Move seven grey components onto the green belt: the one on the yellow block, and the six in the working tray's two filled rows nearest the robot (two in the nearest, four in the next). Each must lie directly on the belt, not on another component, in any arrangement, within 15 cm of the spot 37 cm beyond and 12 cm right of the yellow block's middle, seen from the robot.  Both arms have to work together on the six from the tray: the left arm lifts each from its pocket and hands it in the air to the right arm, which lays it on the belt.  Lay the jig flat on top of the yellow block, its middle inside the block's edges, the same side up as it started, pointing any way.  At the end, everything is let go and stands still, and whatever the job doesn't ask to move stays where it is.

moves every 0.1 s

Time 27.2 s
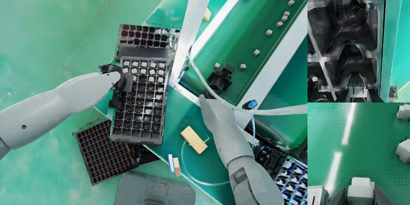C578 R586737340551538578584501445029e570658206 L465706310503598518402500518017e382621235

R501493495503500498500 L501497502
R499489493505500497500 L501493503
R502487492505500496500 L501489504
R500489490505500496500 L501485504
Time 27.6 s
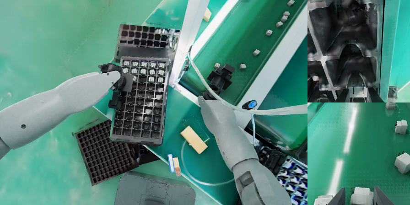C578 R585730340552531580583502445029e575659204 L465705310503598517402500518017e382620235

R497489491505499495500 L500482505
R478495492498497500500 L500479503e496486503
R461501492492496504500 L500478503e496485503
R448500487488493509500 L497471505
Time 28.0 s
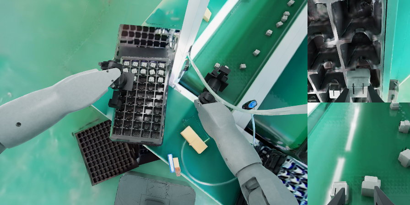C578 R576728336549535580585500448029e581659200 L467699310503599517402500519017e382617237

R443499481487492513500 L496470503
R445494473487490516500 L508469492495497498500
R456489467488491515500 L519469482489494497500
R466484462490492515500 L531474475485494495500
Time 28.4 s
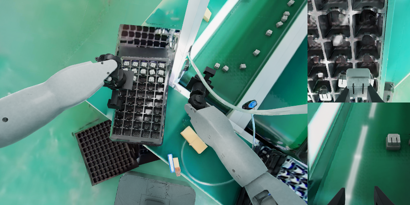C578 R552724326527558577591512459029e590660194 L469689304504600505401504512017e382613238

R466481460491491516500 L537480472483494493500
R467479457492490516515 L538486472481495492500
R468477456493490516515e527503470 L533489474481495493500
R472475455494490516508e527501469 L528490478482495493500
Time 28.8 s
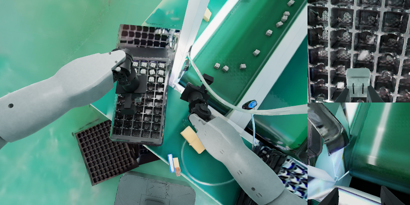C578 R538713311501569572591530470043e601660184 L484685291516596478401516501017e387613242

R473475454495490517500 L528490478482495491500
R476474452497489517500 L526491479481496491500
R480473452498489517500 L524492480481497491500
R484473452499489517500 L523495479481497490500
